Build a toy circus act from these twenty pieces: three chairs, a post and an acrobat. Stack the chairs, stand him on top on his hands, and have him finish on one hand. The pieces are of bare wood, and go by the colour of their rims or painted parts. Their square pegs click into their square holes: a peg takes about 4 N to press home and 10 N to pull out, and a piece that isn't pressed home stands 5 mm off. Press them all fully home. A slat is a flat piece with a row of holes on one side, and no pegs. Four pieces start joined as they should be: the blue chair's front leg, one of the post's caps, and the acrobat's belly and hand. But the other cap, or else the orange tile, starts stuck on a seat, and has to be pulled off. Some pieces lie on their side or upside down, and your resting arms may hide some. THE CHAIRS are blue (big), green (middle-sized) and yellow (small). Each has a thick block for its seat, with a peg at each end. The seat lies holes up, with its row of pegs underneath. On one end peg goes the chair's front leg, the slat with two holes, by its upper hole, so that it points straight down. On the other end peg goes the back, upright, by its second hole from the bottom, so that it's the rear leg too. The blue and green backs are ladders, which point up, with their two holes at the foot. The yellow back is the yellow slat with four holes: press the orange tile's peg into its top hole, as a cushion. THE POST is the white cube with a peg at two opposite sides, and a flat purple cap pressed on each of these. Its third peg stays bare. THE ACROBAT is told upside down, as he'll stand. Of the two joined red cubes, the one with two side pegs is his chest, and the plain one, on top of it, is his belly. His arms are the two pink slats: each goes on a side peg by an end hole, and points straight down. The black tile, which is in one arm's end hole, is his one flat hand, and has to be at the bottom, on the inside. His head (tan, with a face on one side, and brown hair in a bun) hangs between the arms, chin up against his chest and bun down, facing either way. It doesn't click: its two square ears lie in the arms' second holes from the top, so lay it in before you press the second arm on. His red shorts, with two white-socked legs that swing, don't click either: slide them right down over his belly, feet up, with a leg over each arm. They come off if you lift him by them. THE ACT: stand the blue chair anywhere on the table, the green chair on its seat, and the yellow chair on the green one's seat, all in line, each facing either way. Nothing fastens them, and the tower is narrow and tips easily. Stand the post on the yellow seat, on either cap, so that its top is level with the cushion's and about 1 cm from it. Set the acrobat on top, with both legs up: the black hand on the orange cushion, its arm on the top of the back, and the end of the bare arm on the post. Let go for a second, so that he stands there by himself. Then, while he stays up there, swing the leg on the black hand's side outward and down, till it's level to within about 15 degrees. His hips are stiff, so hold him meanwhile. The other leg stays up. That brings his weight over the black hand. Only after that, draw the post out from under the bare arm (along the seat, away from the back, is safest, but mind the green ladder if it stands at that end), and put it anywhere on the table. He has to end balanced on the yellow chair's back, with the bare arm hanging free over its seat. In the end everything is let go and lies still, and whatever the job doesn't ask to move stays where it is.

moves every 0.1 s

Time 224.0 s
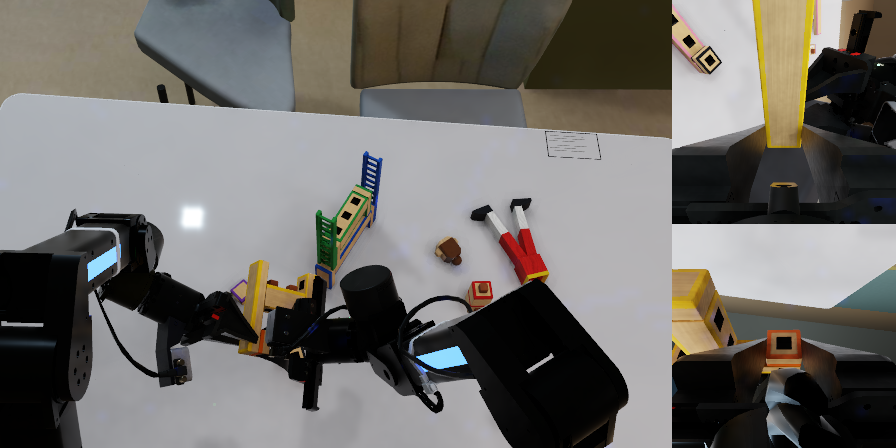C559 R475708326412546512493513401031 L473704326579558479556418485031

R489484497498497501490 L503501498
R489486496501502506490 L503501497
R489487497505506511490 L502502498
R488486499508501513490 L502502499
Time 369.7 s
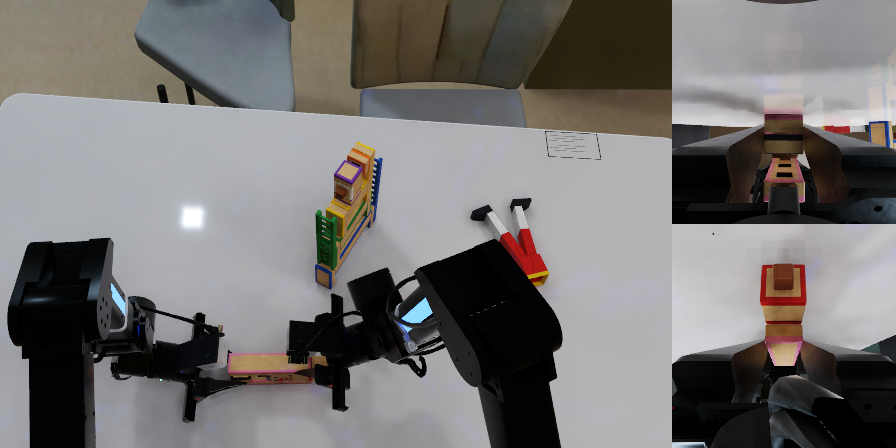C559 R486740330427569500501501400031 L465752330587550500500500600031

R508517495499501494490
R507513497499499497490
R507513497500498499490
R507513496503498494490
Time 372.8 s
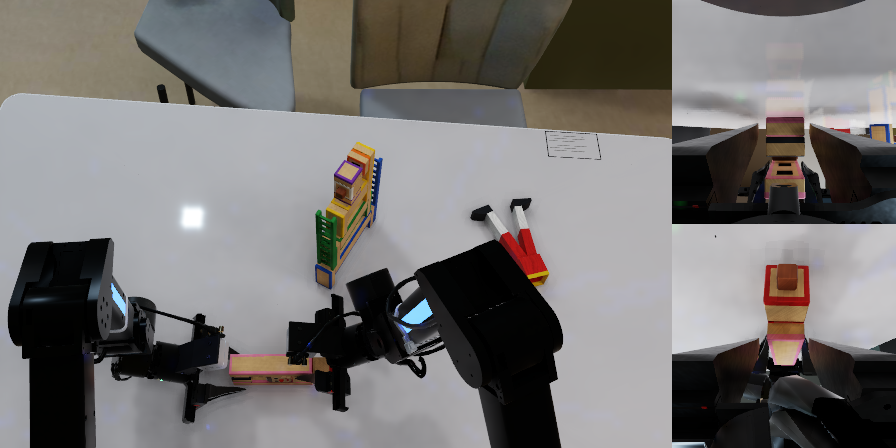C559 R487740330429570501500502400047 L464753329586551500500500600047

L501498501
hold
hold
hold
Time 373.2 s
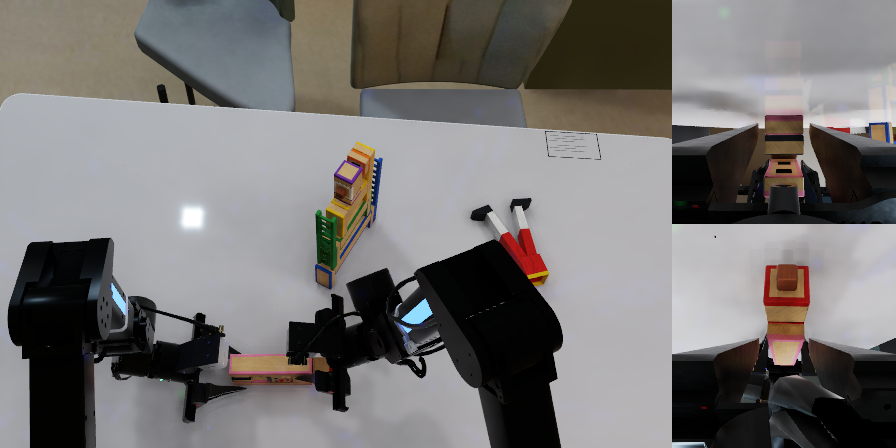C559 R487740330429570501501502400047 L465752330586551500500500600047

hold
R504493499 L497497500
R508486499 L494494500
R527480507497506496500 L490485500499501502500
R543480514494512493500 L488478499498502504500
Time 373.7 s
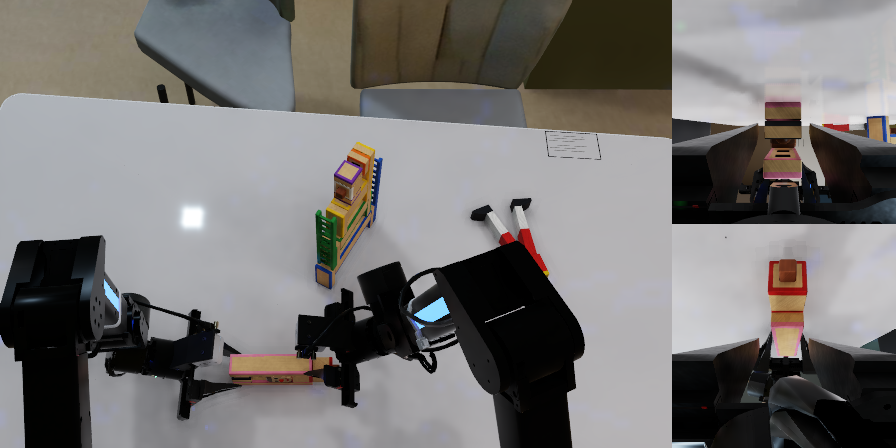C559 R492735331430571502496500400047 L463748330586551500500501600047

R557488520491518488519 L495479498496505510500
R562497521488521486519 L503484496494507514500
R563501521487523485510 L510489495494507516512
R563503522487524485500 L512492495494505517512
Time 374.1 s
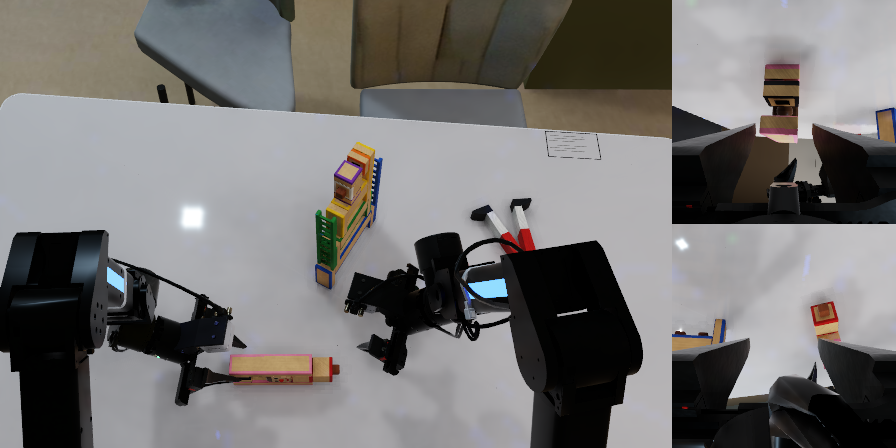C559 R515733342444582511469491405065 L465741330577563490508506599055

R563503523487524485500 L513493495495503518506
R563503522487524486500 L514493496496502519500
R563505520486524486500 L515493498498501519500
R563506519485524486500 L515493498499500519500
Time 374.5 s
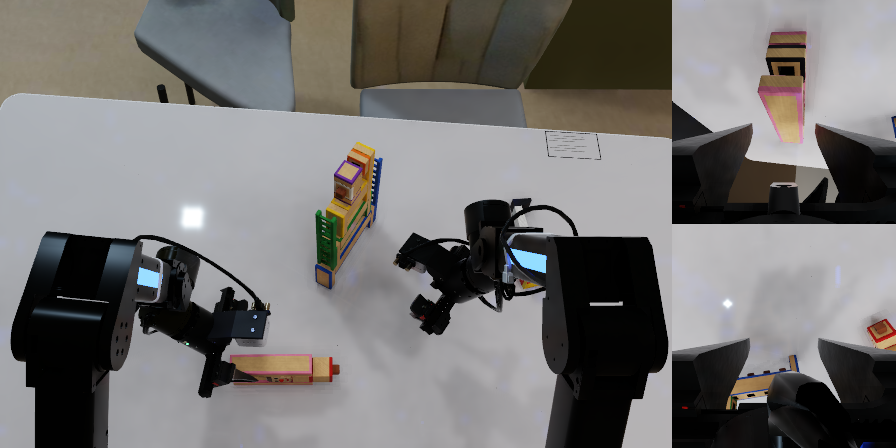C559 R539733355463592513440487421065 L472737329561578484510512599058

R563505519486524486500 L515492499501499519500
R563504519486525486500 L515492500502498518500
R563504518486525487500 L516491501505497517500
R562504518486524487500 L516491501506496517500
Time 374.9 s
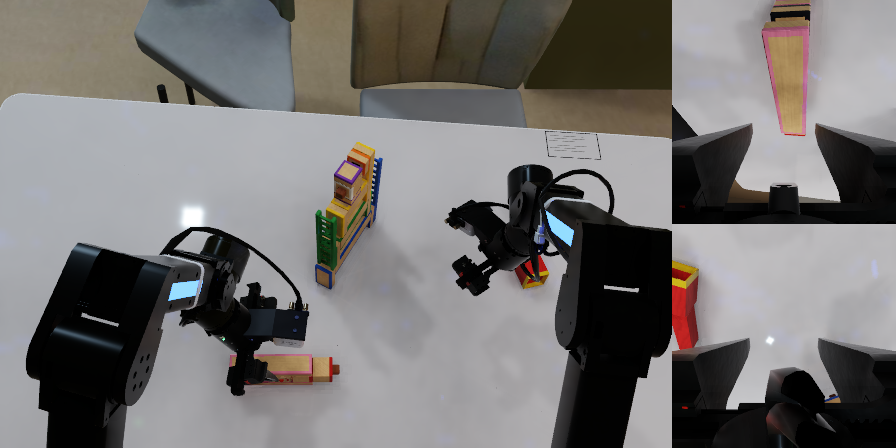C559 R559734365480597510419489442065 L479733328545588486508512599058

R561506516486523487500 L517493503509494516500
R562507515486524487500 L517495503510493515500
R551511510487520489500 L513503504508494511500
R539513504488516491500 L509510506507495507500
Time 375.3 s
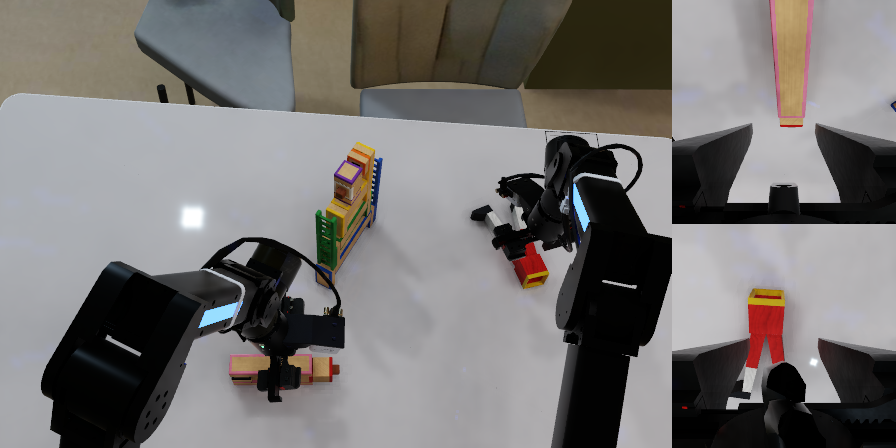C559 R584738377498600500404498471065 L487731328528596497501503600058

R521515496491509494500 L502512506504496504500
R506515492495503497500 L500512504502498503500
R501508495498501498500 L498508504
R502502499 L499504504
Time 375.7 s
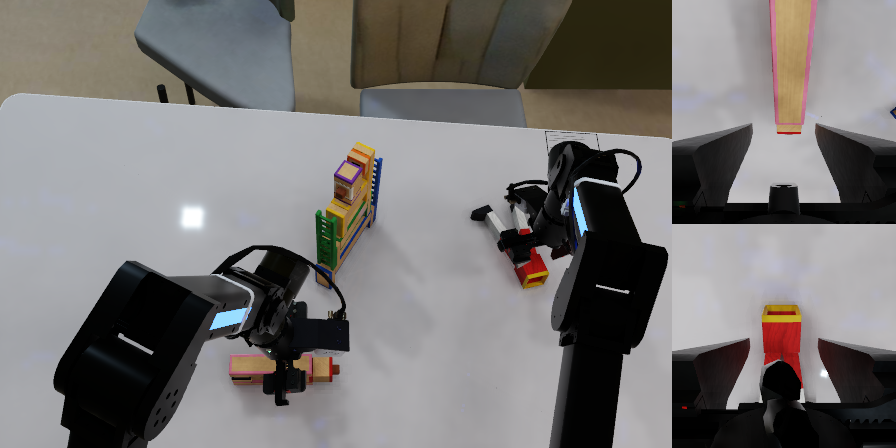C559 R587742375500600495403498476065 L487734328526597498499502600058

R502500500 L499502505
L499502504
R502499499 L499503504
L498503504
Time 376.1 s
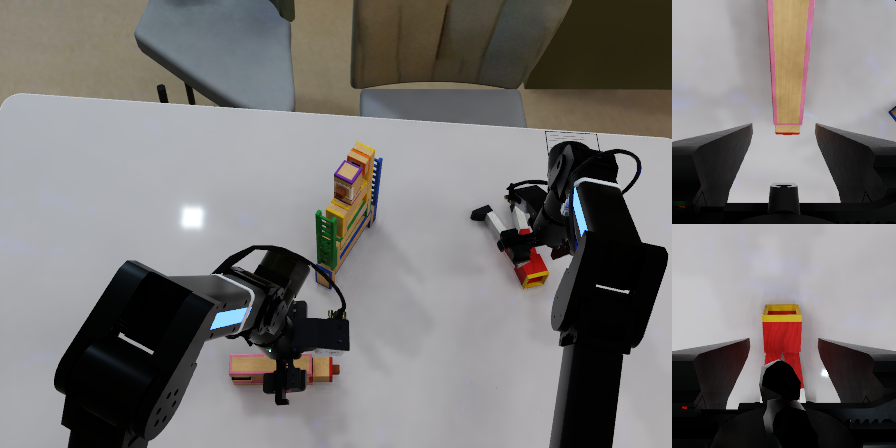C559 R587743375500600495403499476065 L487734329526597499499501600058

L499502503
L499501502
hold
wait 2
R500506500 L501508501
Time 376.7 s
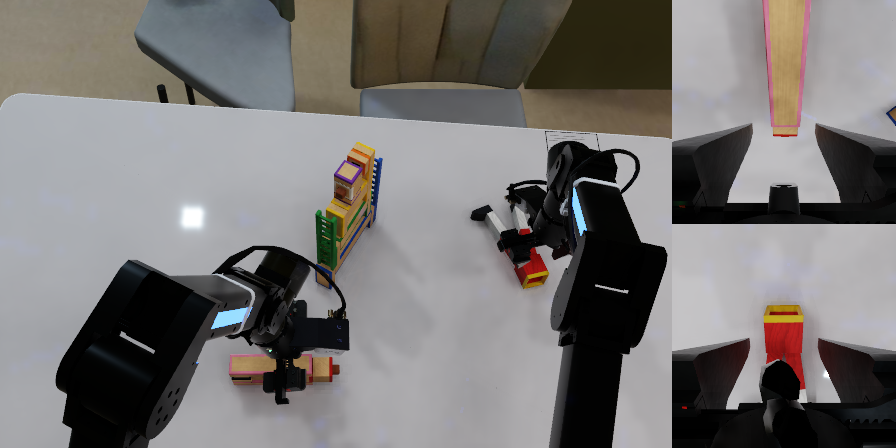C559 R587743375501600495403500477065 L487734329525597500499501600058

R500511500 L502514501
R500514500 L502515500501501500500
R499512498 L502508500
R500511499 L502506500
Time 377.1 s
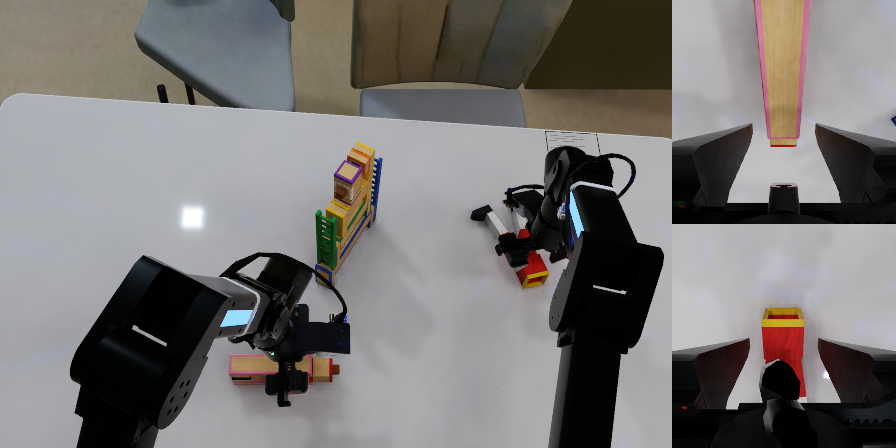C559 R587746375501600495403500477065 L488739330525597501499500600058

R500510500 L501506499
R500511499 L501507498
R500510499 L501507498
R500510499 L501504499
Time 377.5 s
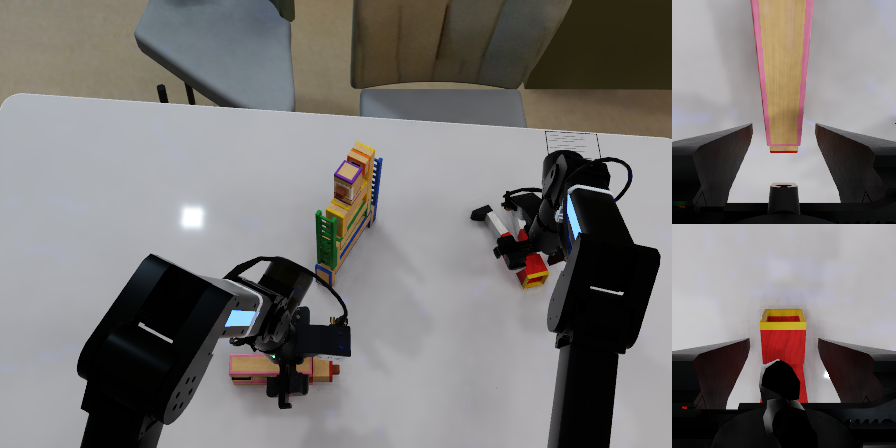C559 R587749375501600495403500477065 L488742330525597501500499600058

R500511499
R500509499
R500506499499500500460 L501500499500500500460
R500503499499500500460 L501500499500500500460
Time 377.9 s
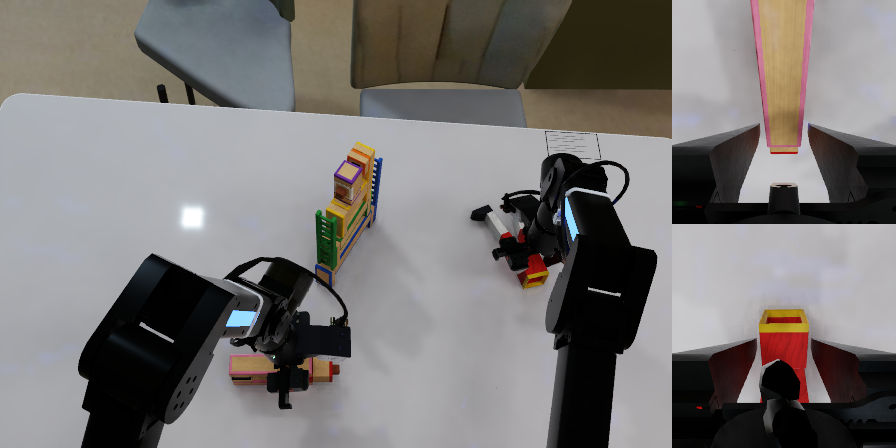C559 R587751376502600495403501477045 L488742330525597501500499600038

R500503498499500500460 L500500499500500500460
R500503497499500500462 L500500499500500500469
R500503497499500500462 L500500499500500500469
R500502497499500501462 L500500499500500500469
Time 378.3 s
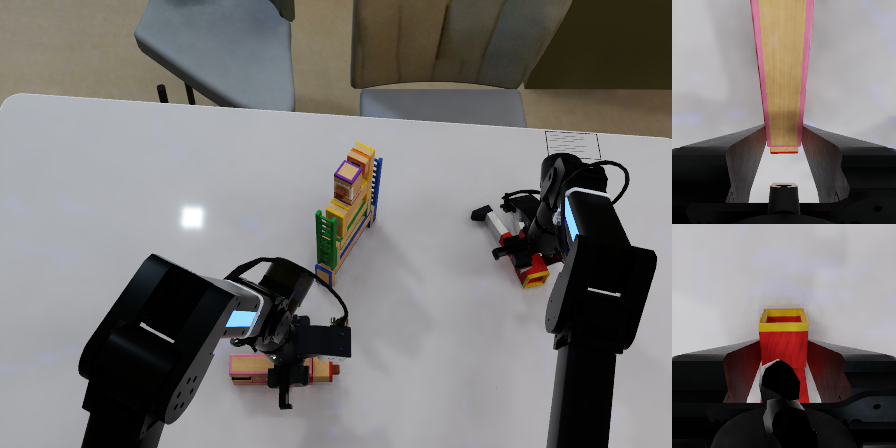C559 R587751376502600496403501477038 L488742330525597501500499600031

R500502497
R500502497
R500502498
R499502498
R499502498
R499501498
R499501498
R499501498
R499501498
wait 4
R499493499 L500495500
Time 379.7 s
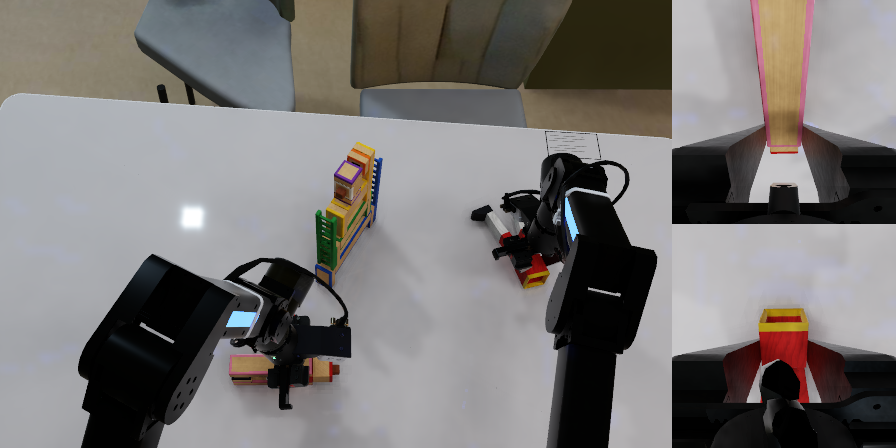C559 R587751376502600495403501477038 L488742329525597501500499600031

R499485499 L500489500
R485469495507504501490 L502475501499497496490
R472454495515509500490 L505464505499494493490
R459449508528515502490 L509468506498489488490
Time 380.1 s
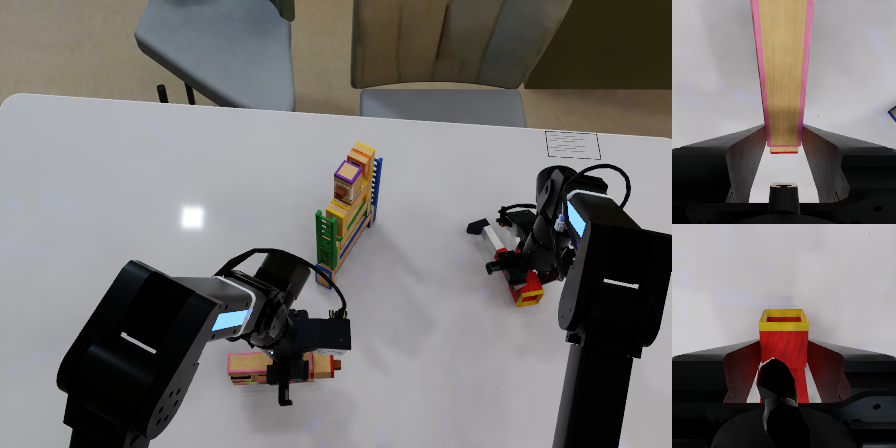C559 R579743365499600496401498483038 L489733329529596500495501600031

R452452518536518504490 L510478505496486485490
R449458514535518509490 L512485505495485483490
R449459513534518512490 L514485508495485482490
R449457514534517515490 L515484510495485481490
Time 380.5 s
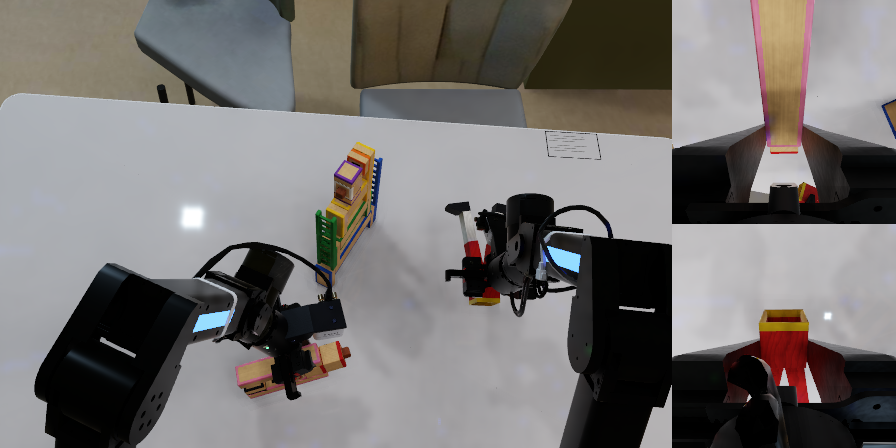C559 R558733358488595528401487502038 L492729329546589501477511597031

R448455514534516518490 L515484510494485481490
R447453513532514521490 L515483510494487481490
R447451512531512524490 L516482509494488480490
R445450511529510526490 L515482509493488480490
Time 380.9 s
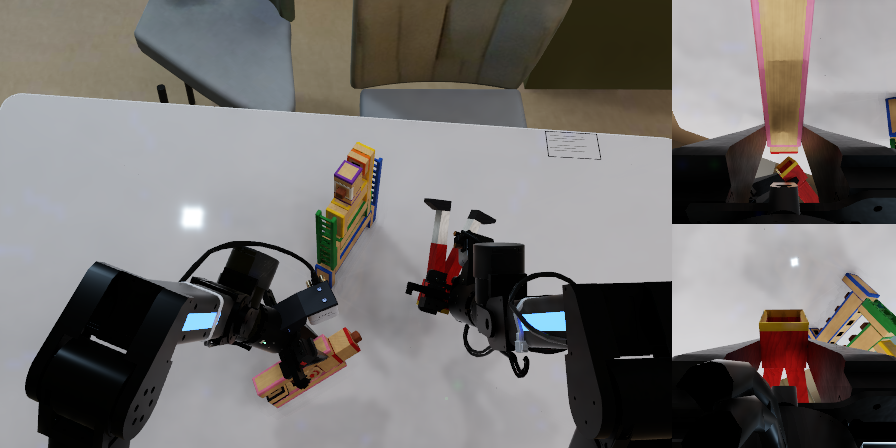C559 R538724352471579554410459511038 L496726331563577503464526589031

R444450509528508528490 L515482509492489480490
R451456508524505524490 L514483509492492482490
R459461507520504520490 L512486507493494485490
R474470509516504512490 L508489506496496489490
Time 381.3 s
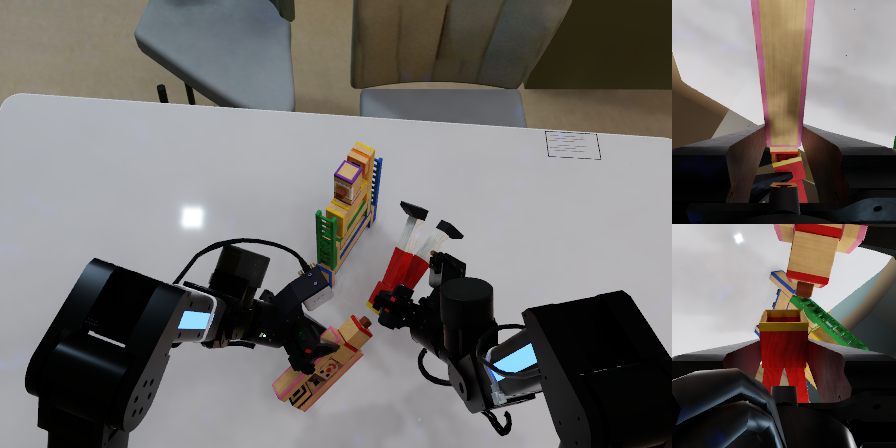C559 R520717347455560566425434508038 L500722332576565504460542582031

R485478510512503506490 L506491506498497492490
R496480514511503502490 L503493505500499494490
R500479516510503501490 L502494504501500496490
R500479516510502501490 L502495504501501497490
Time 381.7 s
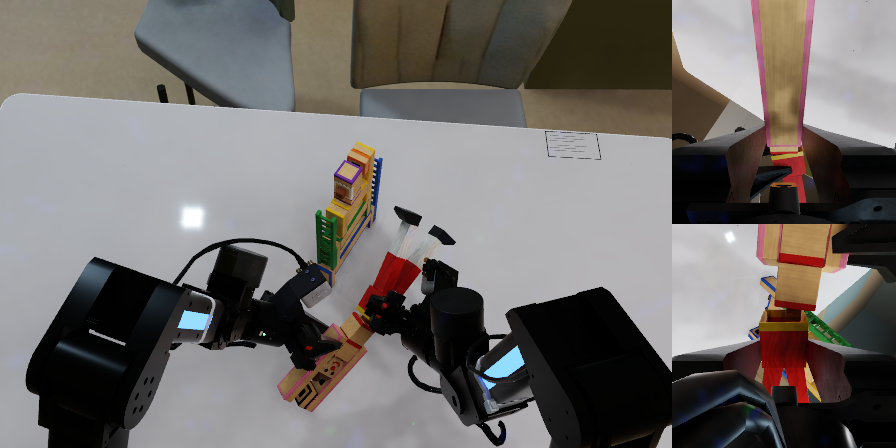C559 R518717346454558567427432508038 L501721333578562504460545580031

R500479516510502501490 L502495504502501497490
R500478516510502501490 L502495504502501497490
R500478515510502501490 L501496504
R499483512507501501490 L501498502
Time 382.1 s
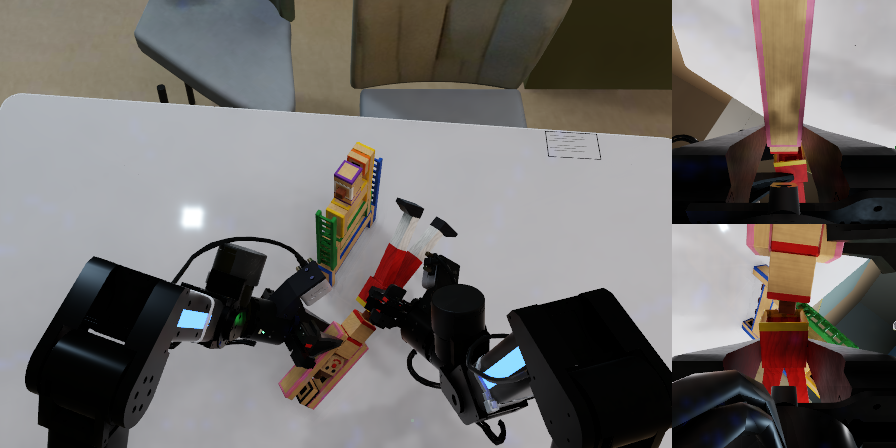C559 R517714349454553571427431505038 L501720334580560505461545580031

R499490507504501500490 L501499501
R500495503
R501498501
hold
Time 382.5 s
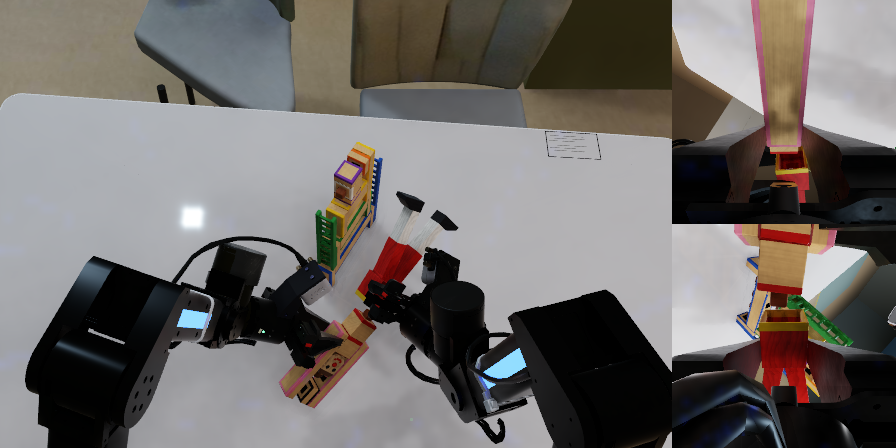C559 R517712350455552573427431504038 L501720334580560505462545581031

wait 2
R496503495500499500490
R491506490500498500490
R489507489
R491507492
